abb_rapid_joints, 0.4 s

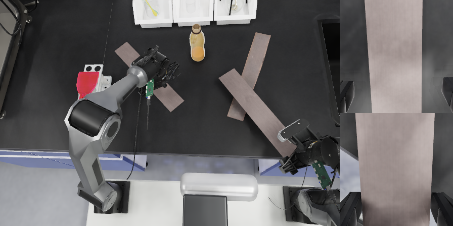R joints 4 55 -22 6 54 -32, 131 -267 62, 15 11 -98, 57 -82 0, 64. L joints -26 117 -80 12 53 -74, 383 153 39, 18 12 -98, 66 -75 3, 85. Camera -20 -9 834, 34 14 -93, 4 -99 -14
T_ROB_R: MoveAbsJ [4.4,54.9,-22.1,6.4,54.5,-32.1], vmax, fine, tool0;
T_ROB_R: g_MoveTo 64.3;
T_ROB_L: MoveAbsJ [-25.8,116.7,-80.0,11.5,53.0,-74.2], vmax, fine, tool0;
T_ROB_L: g_MoveTo 84.7;

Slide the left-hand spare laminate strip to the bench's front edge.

T_ROB_R: g_MoveTo 24.1;
T_ROB_L: MoveAbsJ [-25.7,117.9,-79.1,11.9,51.6,-74.7], vmax, fine, tool0;
T_ROB_L: g_MoveTo 85.9;
